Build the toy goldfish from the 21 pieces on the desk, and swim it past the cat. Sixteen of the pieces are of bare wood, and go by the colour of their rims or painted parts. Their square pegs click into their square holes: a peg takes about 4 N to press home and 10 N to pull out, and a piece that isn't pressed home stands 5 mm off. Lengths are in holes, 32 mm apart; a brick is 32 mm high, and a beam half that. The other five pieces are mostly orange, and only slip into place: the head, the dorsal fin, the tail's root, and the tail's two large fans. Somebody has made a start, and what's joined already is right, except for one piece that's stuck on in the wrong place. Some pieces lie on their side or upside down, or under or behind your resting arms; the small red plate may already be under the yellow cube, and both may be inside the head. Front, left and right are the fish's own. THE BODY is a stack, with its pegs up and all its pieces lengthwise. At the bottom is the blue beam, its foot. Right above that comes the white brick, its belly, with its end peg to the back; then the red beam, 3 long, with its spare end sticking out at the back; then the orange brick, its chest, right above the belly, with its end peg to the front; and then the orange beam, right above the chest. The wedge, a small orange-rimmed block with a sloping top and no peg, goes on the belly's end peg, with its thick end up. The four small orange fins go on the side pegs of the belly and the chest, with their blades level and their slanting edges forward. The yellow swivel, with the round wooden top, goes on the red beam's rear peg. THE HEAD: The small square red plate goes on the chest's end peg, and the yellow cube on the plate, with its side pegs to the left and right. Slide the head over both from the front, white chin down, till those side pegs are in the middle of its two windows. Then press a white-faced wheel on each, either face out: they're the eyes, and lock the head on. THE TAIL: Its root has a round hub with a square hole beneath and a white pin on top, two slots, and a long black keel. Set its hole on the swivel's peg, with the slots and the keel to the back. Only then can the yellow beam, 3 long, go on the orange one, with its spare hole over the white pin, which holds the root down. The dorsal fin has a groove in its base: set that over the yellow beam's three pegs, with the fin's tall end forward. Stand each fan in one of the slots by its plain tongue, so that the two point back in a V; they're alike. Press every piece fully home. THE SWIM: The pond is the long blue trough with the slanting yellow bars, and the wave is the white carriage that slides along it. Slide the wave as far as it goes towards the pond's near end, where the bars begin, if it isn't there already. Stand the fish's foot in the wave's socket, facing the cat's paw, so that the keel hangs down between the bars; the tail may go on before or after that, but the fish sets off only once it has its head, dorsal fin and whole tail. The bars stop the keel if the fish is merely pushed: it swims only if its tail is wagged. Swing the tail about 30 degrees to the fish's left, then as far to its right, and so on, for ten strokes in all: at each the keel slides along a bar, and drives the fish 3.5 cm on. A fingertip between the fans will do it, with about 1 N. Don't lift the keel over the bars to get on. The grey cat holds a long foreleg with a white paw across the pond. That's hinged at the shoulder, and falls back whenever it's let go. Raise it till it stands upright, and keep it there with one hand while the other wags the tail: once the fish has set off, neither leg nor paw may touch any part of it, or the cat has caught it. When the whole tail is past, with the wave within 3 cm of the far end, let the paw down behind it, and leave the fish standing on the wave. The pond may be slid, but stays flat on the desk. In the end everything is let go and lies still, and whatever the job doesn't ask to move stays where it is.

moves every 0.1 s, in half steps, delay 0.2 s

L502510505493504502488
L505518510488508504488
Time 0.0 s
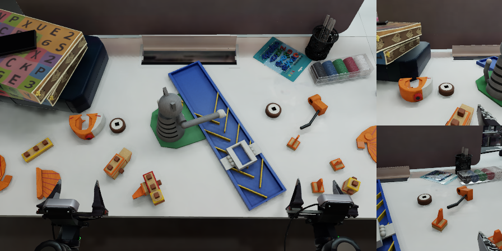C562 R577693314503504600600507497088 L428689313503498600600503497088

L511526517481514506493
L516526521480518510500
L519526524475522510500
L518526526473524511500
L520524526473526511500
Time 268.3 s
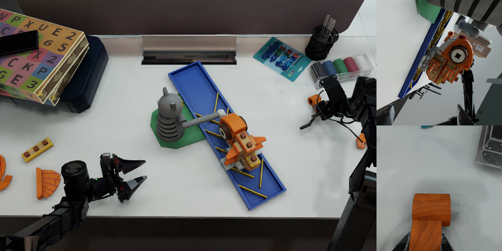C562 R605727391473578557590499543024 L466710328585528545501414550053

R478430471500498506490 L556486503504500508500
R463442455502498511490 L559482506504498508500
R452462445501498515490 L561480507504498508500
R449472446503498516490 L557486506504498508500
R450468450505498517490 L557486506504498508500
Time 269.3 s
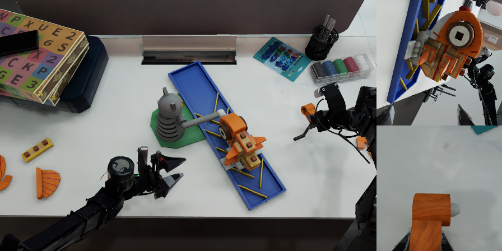C562 R591711371461574556589514544024 L495702327583534544514411544053

R448470450505496515490 L556490503504498508500
R449472446505496517490 L559486502504498508500
R451474446505498517490 L558484499504498508500
R451474446502498518490 L558484499504498508500
R450476444502496518490 L560486498504498508500
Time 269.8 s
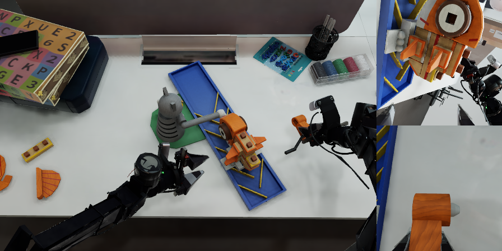C562 R580706358454568556587522544024 L509699327581538544520411541053

R452478445502496518490 L558488499506498508500
R450478444503496516490 L558488499505498510500
R450478444505496517490 L559486500505498510500
R450478444502496518490 L557486501506498508500
R454478445502498518490 L553488500506498508500
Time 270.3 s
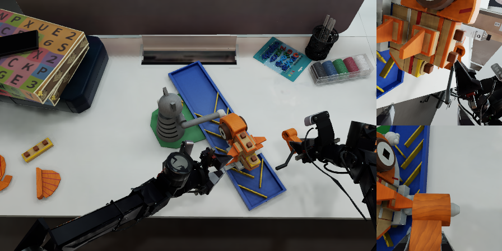C562 R569701344446562556583532545024 L524695326580541544525411538053

R457478448503498516490 L549490500506498508500
R462482457502498513490 L542490500504500508500
R469486468502496511490 L531494503504500506500
R473488473500496511490 L525494502504498506500
R476488477501498509490 L522494504502498505500
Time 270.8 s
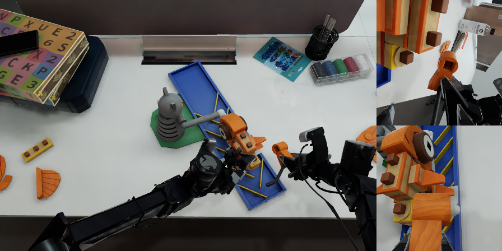C562 R560697332440556557580539546024 L537692325578544544530411535053

R480490480502498507490 L520494503
R485492484502498507490 L516496503503498503500
R486494486502498507490 L512496502
R486492486502496505490 L512494502
R486492486502496505490 L511494504503500503500
